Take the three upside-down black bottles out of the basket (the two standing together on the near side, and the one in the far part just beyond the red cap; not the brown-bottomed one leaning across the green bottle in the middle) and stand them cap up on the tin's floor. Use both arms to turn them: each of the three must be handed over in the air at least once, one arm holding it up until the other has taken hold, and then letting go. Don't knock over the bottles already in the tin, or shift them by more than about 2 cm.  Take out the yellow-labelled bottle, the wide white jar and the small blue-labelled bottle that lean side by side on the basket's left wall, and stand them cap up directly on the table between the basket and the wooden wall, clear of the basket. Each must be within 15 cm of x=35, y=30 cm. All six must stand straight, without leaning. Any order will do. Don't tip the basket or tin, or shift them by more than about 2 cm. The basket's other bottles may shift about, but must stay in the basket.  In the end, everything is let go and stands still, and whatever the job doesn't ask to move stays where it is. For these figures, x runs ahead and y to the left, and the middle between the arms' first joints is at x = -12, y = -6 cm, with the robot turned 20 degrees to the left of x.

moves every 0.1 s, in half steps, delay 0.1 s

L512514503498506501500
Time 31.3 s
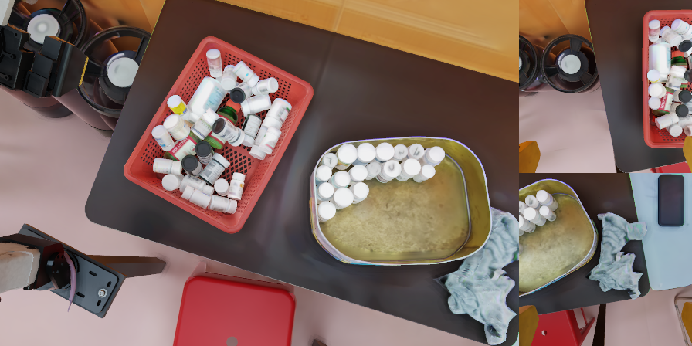C578 R591621240519589541591500458094 L433621318521589541590498457094

L526526506498514504500
L536536508498528507494
L538538515497540510494
L536534516498548511491
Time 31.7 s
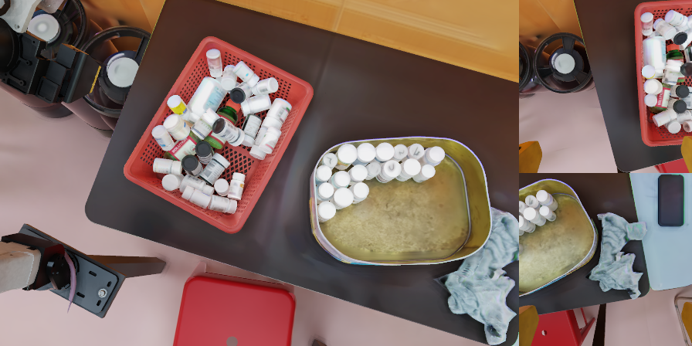C578 R591621240519589541591500458094 L436625317523590537587498452092

L538532515498556511494
L541532509497560512492
L540532508495560511495
L542530507495562511492
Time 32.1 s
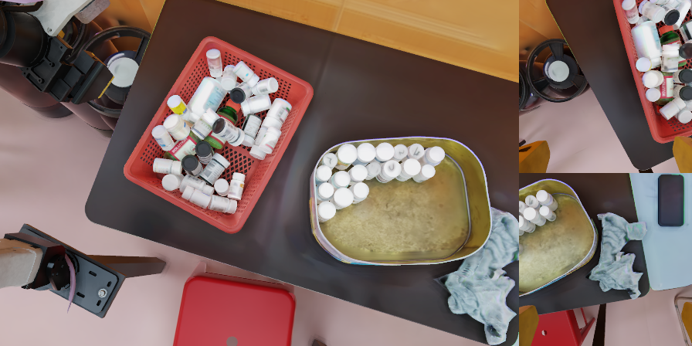C578 R591621240519589541591500458094 L441632320524593527571502430080

L539524506497562510494
L540520503497562510492
L537520500496562508495
L538522497494562509493
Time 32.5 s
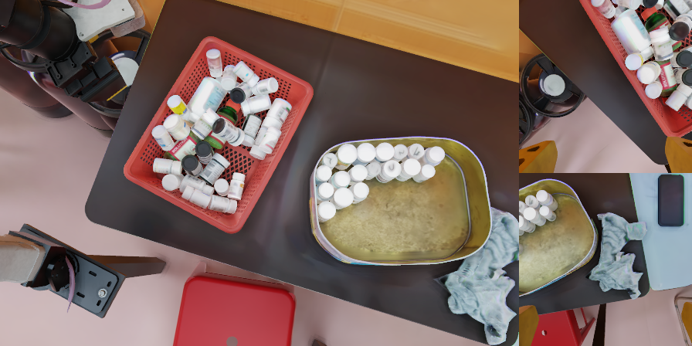C578 R591621240519589541591500458094 L446637322524595518548504412070

L538524497493560510495
L538524497493560510492
L535524497493560510494
L531526495491560511492
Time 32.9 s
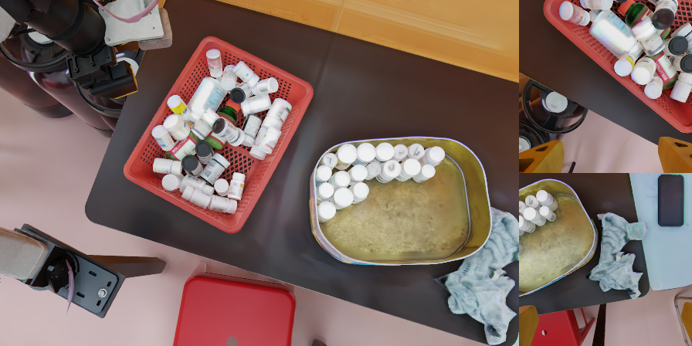C578 R591621240519589541591500458094 L452642323522597508521503402060

L530526493491560511495
L528528494491560511492
L524530492491560514494
L520532493491560514492
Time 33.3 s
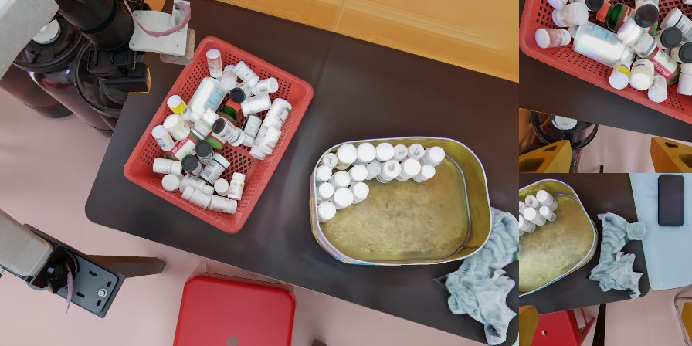C578 R591621240519589541591500458094 L458648325519598500492501400050

L516534491489560515495
L512540489491554514490
L508542487491544514492
L505540486491536511500
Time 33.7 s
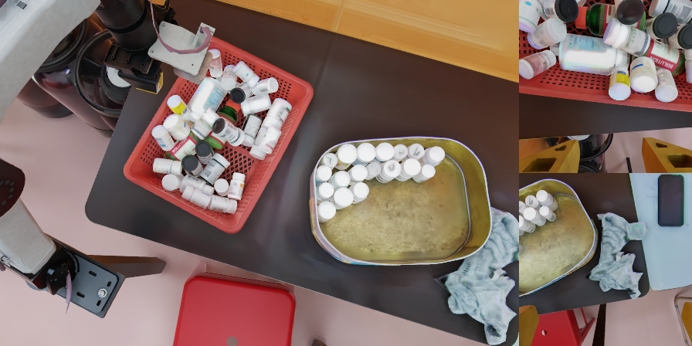C578 R591621240519589541591500458094 L462654325512599493466497406039

L501534487491526509500
L496534488493518508500
L496532488494510505500
L496530488494506505500
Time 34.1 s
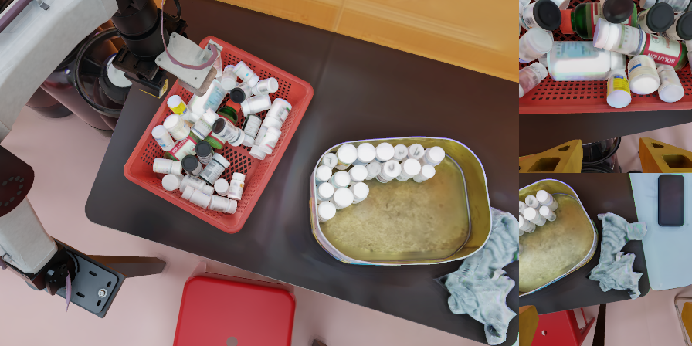C578 R591621240519589541591500458094 L463658324508599491455495411037

L499526488495504504500
L499522488495504504500
L499522488496504501500
L497518490
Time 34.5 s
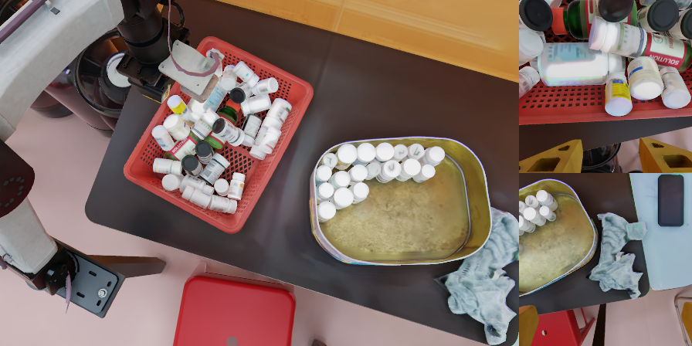C578 R591621240519589541591500458094 L463662324507599490454494411037

L497512490
L497502490
L497498490
L496498488
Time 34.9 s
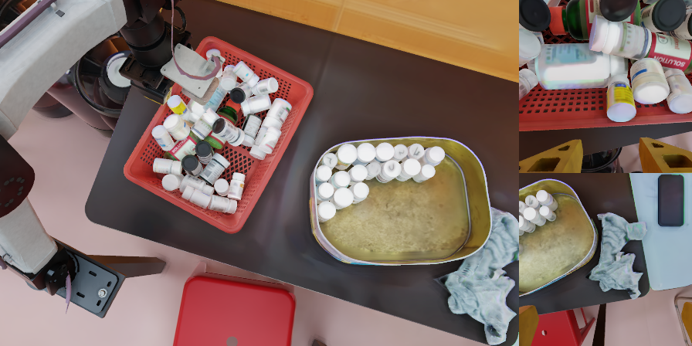C578 R591621240519589541591500458094 L463664324507599490454494411037

L496498488
L496498488
L496498488
L497498490
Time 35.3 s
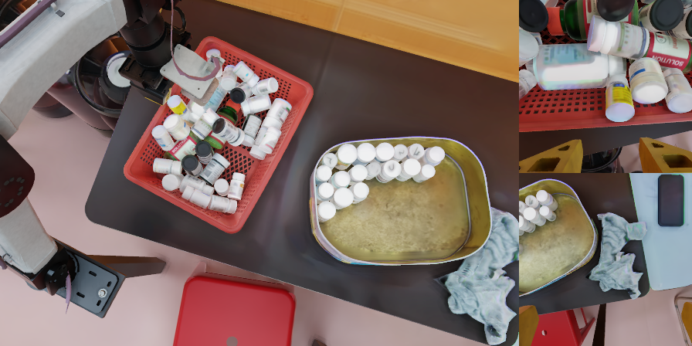C578 R591621240519589541591500458094 L463664324506599489453494412037

L500498493
L500498497
hold
hold
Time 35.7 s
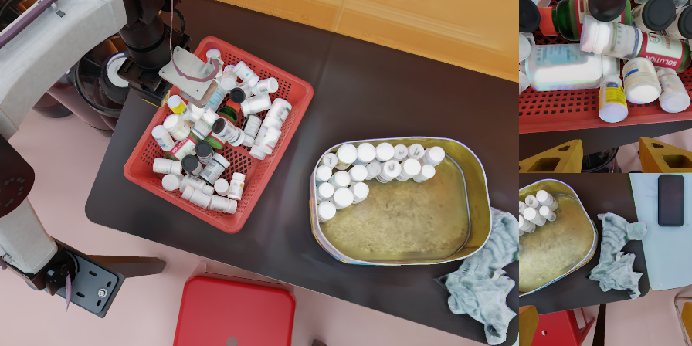C578 R591621240519589541591500458094 L462664323506599488453492412037

hold
L502506496
L504516492503500500500
L505524489
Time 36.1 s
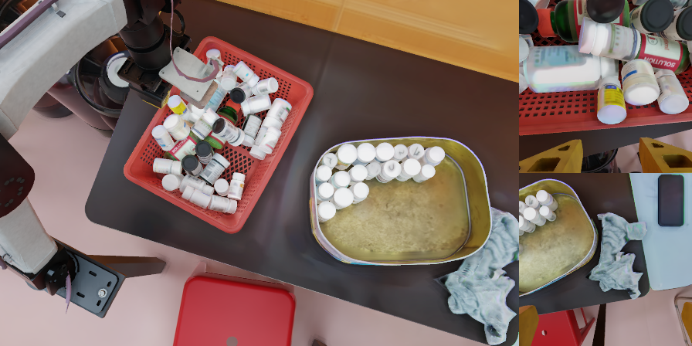C578 R591621240519589541591500458094 L462665322505599487453491412037

L508524494509500499500
L511522505510500497500
L511520512512498496500
L510512517512496496500
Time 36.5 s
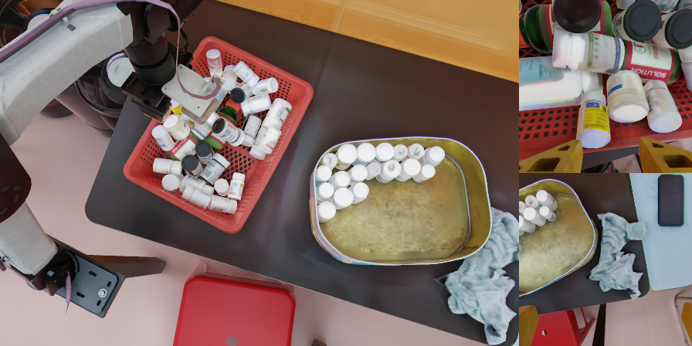C578 R591621240519589541591500458094 L462670318504599485451489414037

L507512517510496497500
L507510517510496497500
L506510515509496499500
L504512512507496500500
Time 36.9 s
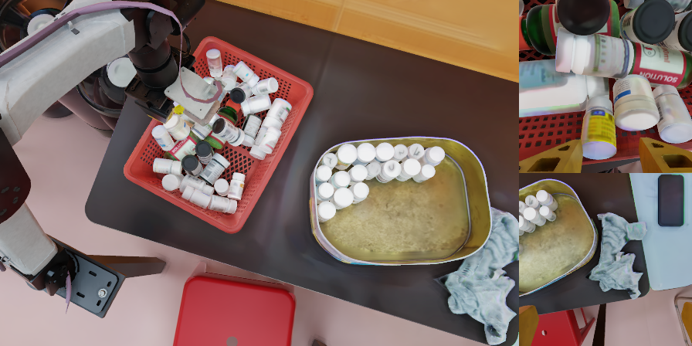C578 R591621240519589541591500458094 L463672319505599487451491413037

L504518512506496501500
L503518510506496501500
L503516510504496502500
L503512510504496502500
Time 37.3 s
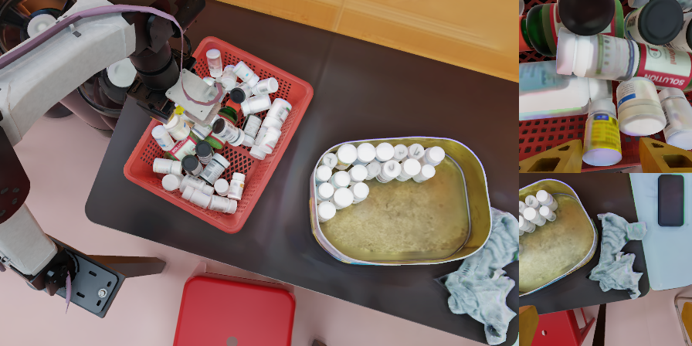C578 R591621240519589541591500458094 L463674319506599487451492413037

L503510510506496501500
L501510512
L501510512
L501506512504496502500
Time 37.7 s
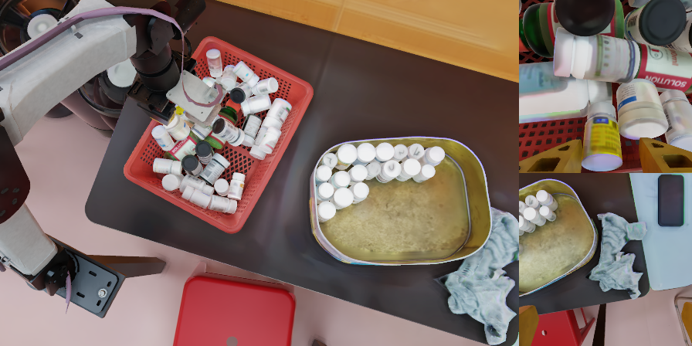C578 R591621240519589541591500458094 L463675319506599488451492413037

L501506512
L500504510
L499504508
L500504507
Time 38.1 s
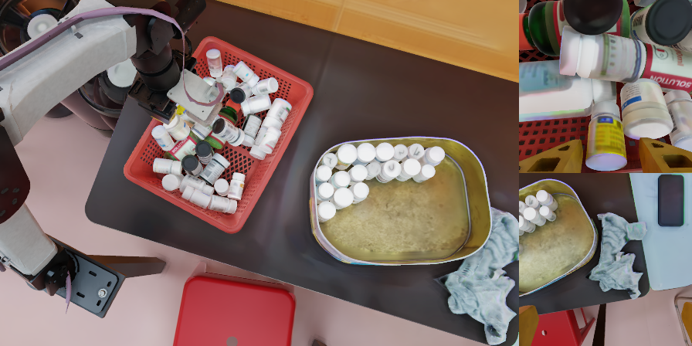C578 R591621240519589541591500458094 L463675320506599489452493413037

L501504504
L500504503
L501504502
hold
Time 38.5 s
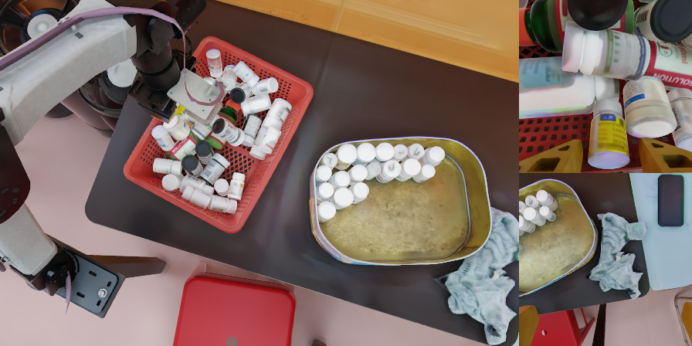C578 R591621240519589541591500458094 L463675320505599490453493412037

hold
hold
hold
hold
L501498502502500499481
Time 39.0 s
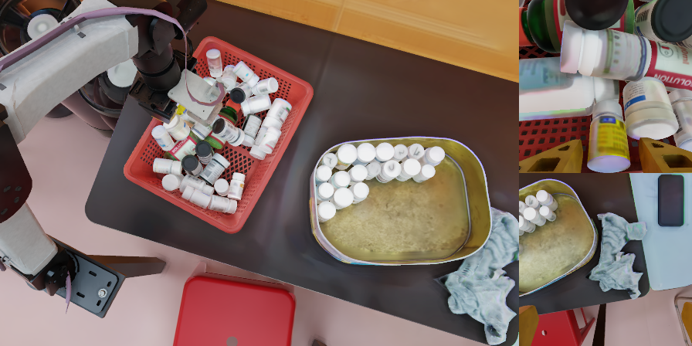C578 R591621240519589541591500458094 L463676320505599489453493412037

L501498502502500499481
L501498502502500499491
L500498500502500499494
L500498500500500500495
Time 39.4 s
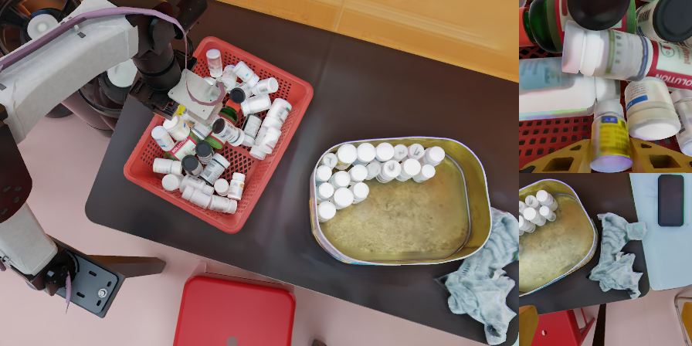C578 R591621240519589541591500458094 L463676320505599489453493412024

L500498500500500500495
R485504511 L501482502500500500505
R470510524501500502500 L502466503
R452516540501500509500 L505444504500500497500
R443522547502502513500 L506434498
R452518543505504514500 L500444490494498499500
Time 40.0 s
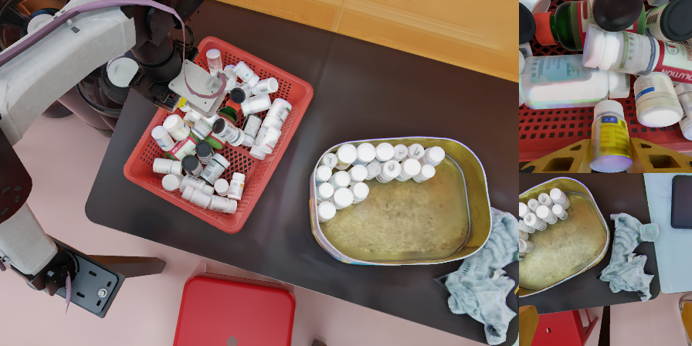C578 R585622244515589542592503461094 L465670323507599493453497412024

R451524545505504521500 L499458481492490493500
R448528550506504528500 L498474477491484484500
R442528557506500532500 L502476476492480479500
R435528560508498539500 L506472478497478472500
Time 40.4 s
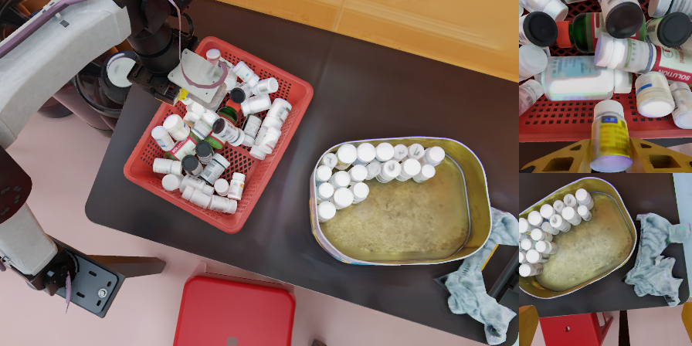C578 R577624251507589544592512462094 L466665323510599492455498411024

R430528563509498540500 L511468487501474467500
R432524557511498539500 L511472492501476467500
R429522559509496540495 L516474495502476466500
R429522562511496542495 L519478496501474464500
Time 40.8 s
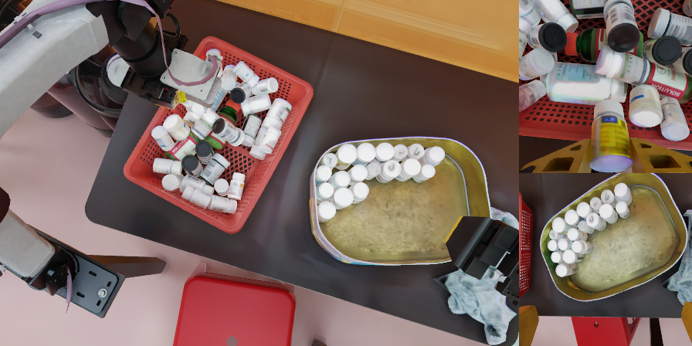C578 R568628258492588547590527465094 L466662321521598494464502407024

R432520559511496539500 L518478494502476466500
R429522562511494542500 L520474497503476463500
R427518563511494542500 L522472499505476462500
R430516561511494539500 L522472499506476464500
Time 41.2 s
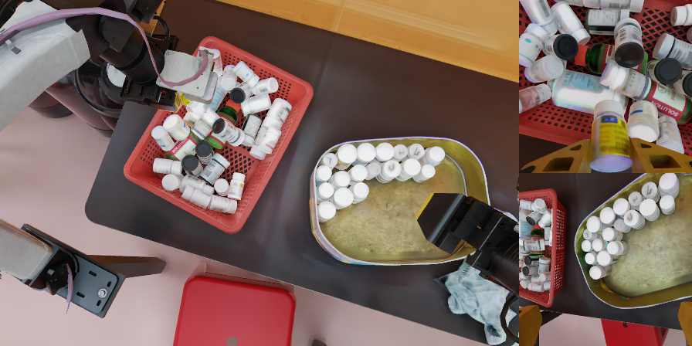C578 R557632267473582550583546469090 L468661319535594498477506403024

R428518560511494542500 L523472501506476464500
R427516563512494543500 L524472502505476462500
R432514559512494541500 L522472504505476462500
R429514562512494541495 L522472504505476462500
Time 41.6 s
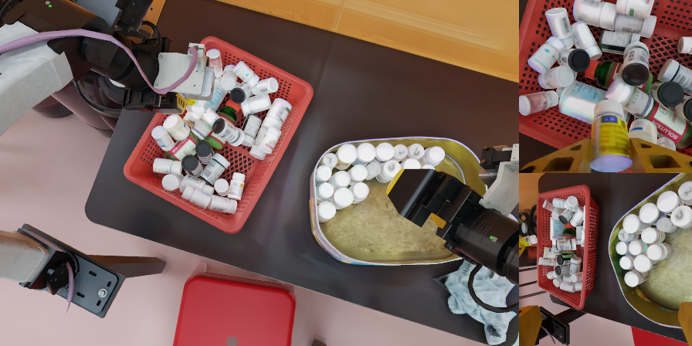C578 R547636275457574552574562473090 L470660318546588504490510401024

R426512564513494542495 L525470504506476461500
R430510561514492539500 L524470505507478462500
R430510563512492541500 L525468507509476461500
R428508565513492542500 L525468507509476461500
